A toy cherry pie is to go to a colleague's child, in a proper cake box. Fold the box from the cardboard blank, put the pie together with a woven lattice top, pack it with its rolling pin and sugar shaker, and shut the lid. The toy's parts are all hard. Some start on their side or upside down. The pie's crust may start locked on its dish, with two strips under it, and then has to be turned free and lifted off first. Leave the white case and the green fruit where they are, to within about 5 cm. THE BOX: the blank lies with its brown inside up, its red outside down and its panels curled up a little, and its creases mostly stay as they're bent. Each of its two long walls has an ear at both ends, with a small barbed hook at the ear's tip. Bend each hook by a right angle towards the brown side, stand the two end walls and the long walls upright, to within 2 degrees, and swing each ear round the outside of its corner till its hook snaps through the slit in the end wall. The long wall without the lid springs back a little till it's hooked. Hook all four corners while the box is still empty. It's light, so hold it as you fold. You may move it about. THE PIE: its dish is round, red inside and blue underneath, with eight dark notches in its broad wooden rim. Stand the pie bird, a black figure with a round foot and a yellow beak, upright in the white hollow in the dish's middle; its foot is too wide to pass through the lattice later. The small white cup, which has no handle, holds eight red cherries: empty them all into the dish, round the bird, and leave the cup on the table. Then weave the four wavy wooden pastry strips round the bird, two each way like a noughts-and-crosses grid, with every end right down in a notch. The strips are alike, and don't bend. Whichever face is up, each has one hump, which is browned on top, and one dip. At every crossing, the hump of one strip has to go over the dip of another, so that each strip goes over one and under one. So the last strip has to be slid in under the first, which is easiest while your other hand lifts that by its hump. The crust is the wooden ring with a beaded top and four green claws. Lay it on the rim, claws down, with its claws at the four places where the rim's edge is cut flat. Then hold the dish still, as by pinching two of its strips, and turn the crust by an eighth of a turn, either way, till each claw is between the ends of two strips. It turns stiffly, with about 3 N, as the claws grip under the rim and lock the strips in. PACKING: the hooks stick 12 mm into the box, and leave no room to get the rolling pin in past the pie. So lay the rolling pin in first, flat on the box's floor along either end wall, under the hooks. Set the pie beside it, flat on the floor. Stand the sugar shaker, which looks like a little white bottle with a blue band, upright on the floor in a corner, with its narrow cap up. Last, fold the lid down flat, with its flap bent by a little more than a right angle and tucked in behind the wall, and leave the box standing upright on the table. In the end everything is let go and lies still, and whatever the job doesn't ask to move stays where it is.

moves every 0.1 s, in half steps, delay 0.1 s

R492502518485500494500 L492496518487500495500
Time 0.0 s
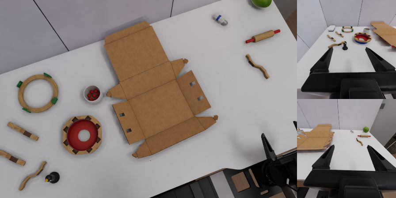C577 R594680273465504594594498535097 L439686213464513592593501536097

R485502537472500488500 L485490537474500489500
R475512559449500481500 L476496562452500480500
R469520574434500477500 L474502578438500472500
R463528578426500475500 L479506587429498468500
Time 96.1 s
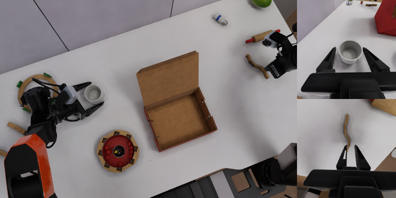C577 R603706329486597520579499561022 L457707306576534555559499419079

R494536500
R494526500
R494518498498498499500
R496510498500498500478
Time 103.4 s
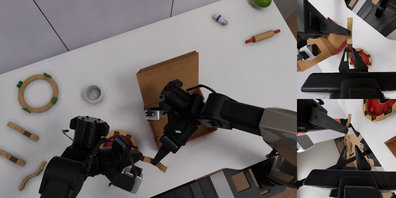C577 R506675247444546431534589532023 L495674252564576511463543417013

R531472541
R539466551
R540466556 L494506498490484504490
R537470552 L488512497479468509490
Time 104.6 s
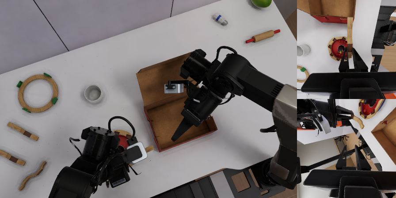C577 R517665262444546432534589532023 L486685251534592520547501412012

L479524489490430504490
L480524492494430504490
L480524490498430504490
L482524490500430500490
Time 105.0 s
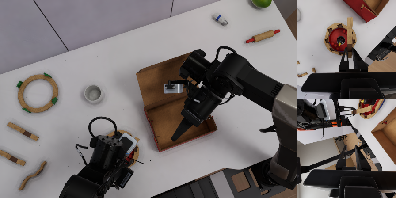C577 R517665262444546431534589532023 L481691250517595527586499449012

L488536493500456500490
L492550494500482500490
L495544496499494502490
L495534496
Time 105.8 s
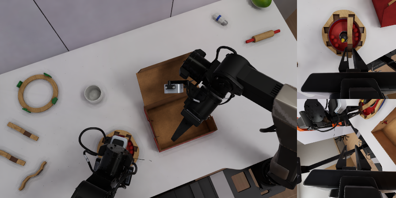C577 R517665262444546431534589532023 L479701249508595531597500475013

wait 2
L501504498
L504506495
L503508497
L503510499
L507506499
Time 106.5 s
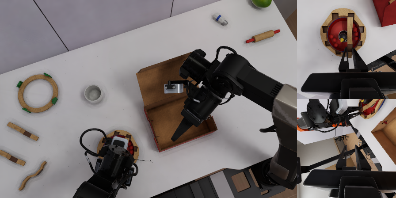C577 R517665262444546431534589532023 L479702248508595531597500475013

L512502498
L508500501
L503500503
L502498510
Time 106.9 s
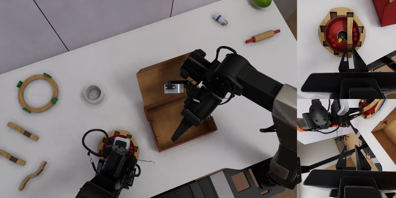C577 R517665262444546431534589532023 L480703248508595531597500476013

L502498516
L501500513
L500500506
hold
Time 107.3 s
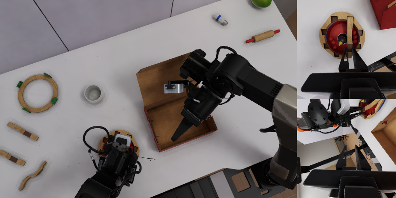C577 R517665262444546431534589532023 L481703250508595531597500476013

hold
hold
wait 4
L498500499499504502490
L496498500502506501490
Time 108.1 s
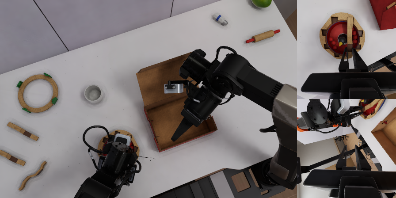C577 R517665262444546431534589532023 L481702250508595531597500475013

L497500501504502500490
L498504499506500500490
L500506496507502499490
L500504496509502499490
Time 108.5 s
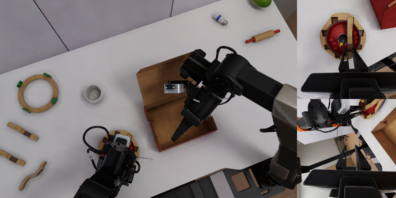C577 R517665262444546431534589532023 L480703251509594533596500474013

L500502496507500499490
L500502496
L500502496504502500490
L500502496
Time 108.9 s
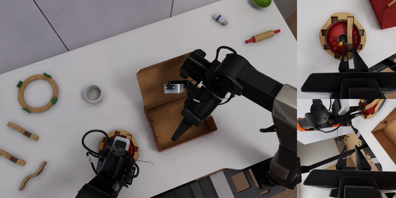C577 R517665262444546431534589532023 L480704250510593536596500474013

L500500496502500501514
L500500496499500502507
L500500496
hold
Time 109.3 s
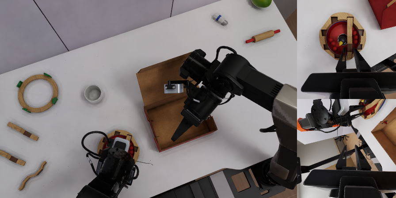C577 R517665262444546431534589532023 L480704250510592538596500473020

hold
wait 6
L500480500
L500462500
L486446503504502502500
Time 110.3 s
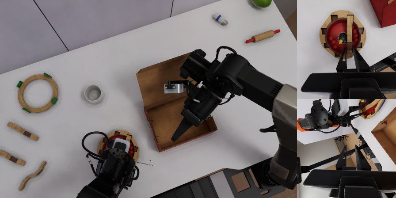C577 R517665262444546431534589532023 L480702249509593536596501473019

L470442498502502505500
L429468488495506513500
L398494484488512519500
L380512476483508521500
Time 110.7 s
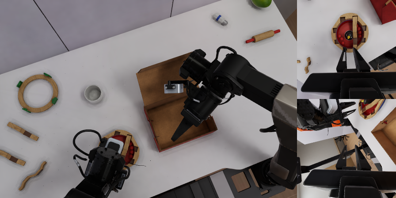C577 R517665262444546431534589532023 L472695248504594534594508466019

L377516477482508518500
L377516477479508513504
L377516479479506509500
L377516479478506506500
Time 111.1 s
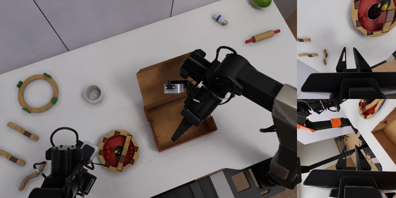C577 R517665262444546431534589532023 L449697243495597522587515453022

L375518478480506502500
L376520476479506498500
L376520476480506496500
L379520478482506492500
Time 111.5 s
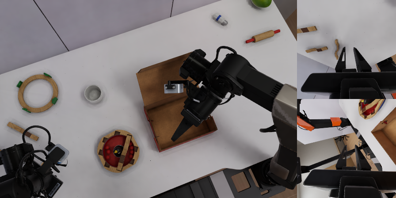C577 R517665262444546431534589532023 L426699238494599510581511442023

L382522477483506489500
L410522482489502489500
L438520487493498491500
L470514494494500493500
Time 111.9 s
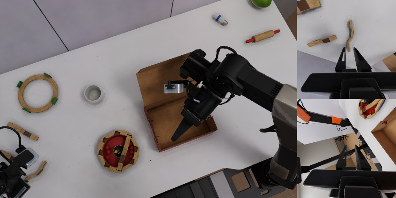C577 R517665262444546431534589532023 L406702235499600501577502436023

L487508499
L497504501
hold
hold
